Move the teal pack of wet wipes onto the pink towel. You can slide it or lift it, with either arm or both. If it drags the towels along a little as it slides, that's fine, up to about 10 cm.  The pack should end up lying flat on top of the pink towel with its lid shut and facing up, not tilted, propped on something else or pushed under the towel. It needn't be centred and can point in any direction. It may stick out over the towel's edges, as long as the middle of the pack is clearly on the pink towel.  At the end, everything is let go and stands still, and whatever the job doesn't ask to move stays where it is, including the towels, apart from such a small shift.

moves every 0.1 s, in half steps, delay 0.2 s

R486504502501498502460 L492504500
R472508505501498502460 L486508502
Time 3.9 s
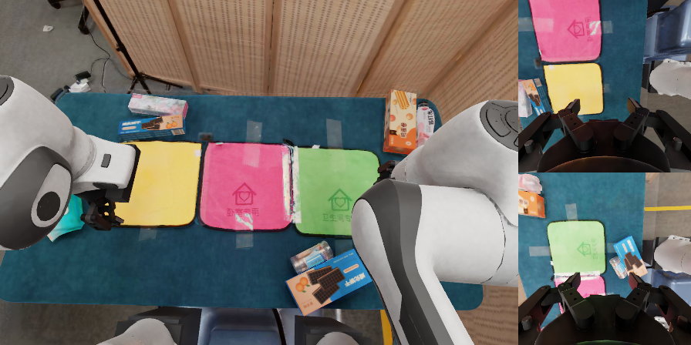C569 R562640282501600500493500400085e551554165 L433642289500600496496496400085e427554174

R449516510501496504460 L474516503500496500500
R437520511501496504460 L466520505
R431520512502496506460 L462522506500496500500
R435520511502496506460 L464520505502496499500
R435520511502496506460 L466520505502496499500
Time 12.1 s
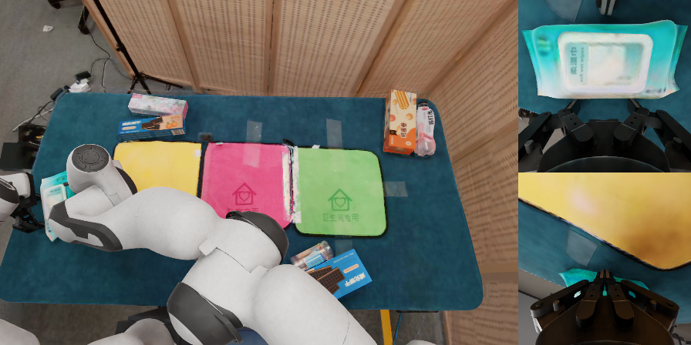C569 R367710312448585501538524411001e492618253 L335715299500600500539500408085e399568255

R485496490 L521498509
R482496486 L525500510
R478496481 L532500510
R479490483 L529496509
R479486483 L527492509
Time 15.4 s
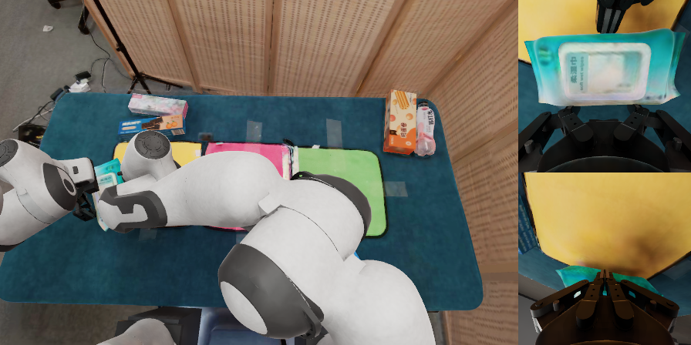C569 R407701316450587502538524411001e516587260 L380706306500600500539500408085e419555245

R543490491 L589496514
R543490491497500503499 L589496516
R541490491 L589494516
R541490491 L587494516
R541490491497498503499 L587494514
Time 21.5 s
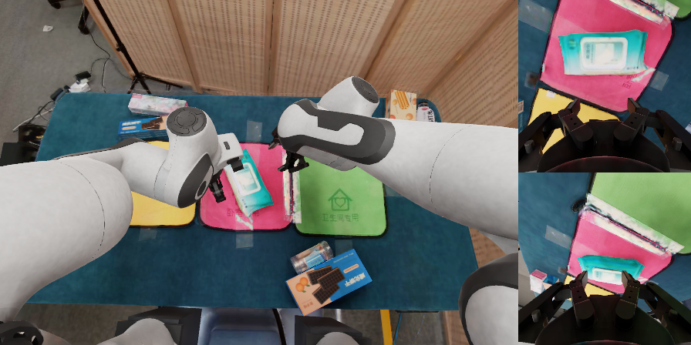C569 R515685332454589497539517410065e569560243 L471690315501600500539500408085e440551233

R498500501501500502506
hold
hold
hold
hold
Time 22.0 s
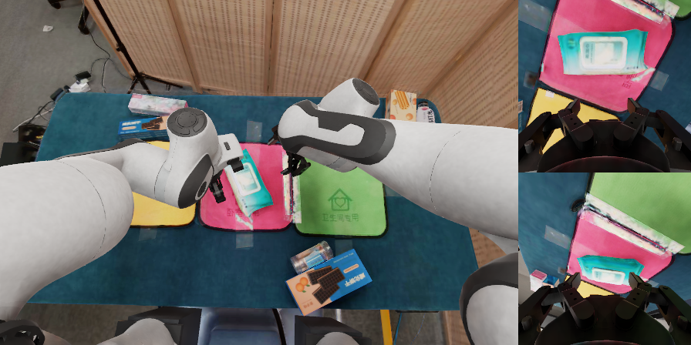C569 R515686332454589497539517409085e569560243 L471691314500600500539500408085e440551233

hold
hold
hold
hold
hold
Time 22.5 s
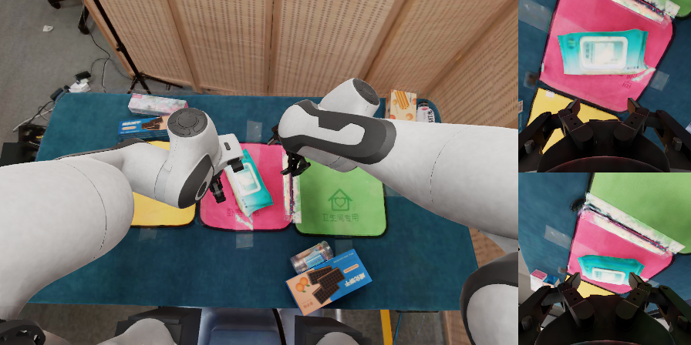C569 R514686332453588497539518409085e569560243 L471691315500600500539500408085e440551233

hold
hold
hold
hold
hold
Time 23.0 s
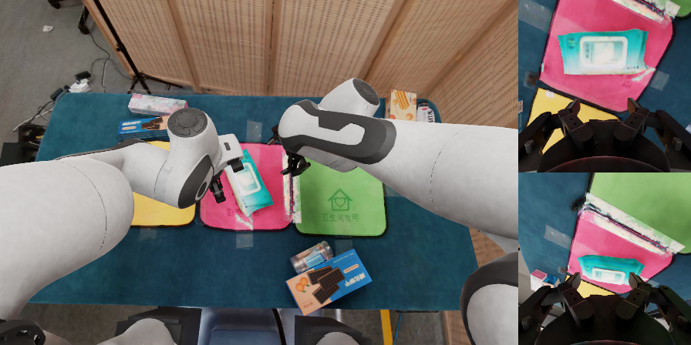C569 R514686332453588497539518409085e569560243 L471691315500600500539500408085e440551233

done
